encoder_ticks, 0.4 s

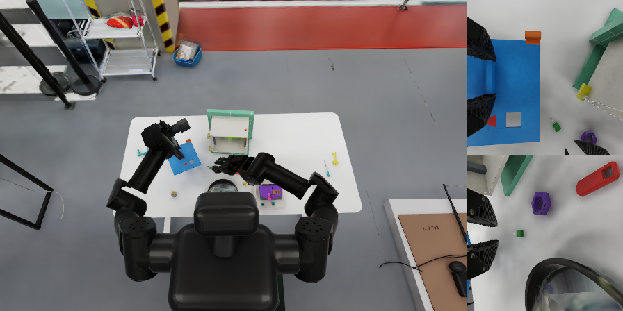R joints -48 -27 64 -96 133 -48 -3, 490 81 61, 36 62 -70, -87 49 -1, 19. L joints -44 32 -36 -83 -35 53 -88, 543 250 85, 12 -23 -97, -90 -44 0, 44. Camera -122 -30 1256, 49 1 -87, 1 -100 -1
1500,1743,2781,951,3556,1503,2019,19,1545,2407,1633,1099,1652,2653,1046,44

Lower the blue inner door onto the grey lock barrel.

1500,1743,2781,951,3556,1503,2019,19,1543,2491,1585,1053,1747,2476,1039,0
